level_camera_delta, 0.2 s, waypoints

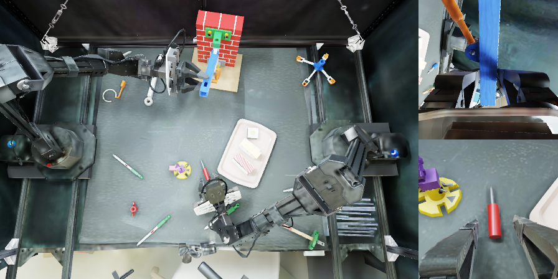R 6 851 70, -30 49 82, 94 -2 35, 34. L -5 662 330, 99 0 -17, 6 -94 34, 22. Camera 877, 1 97 23, 100 -1 0

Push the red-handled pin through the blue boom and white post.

R499511502500500500499 L500500500499500500478
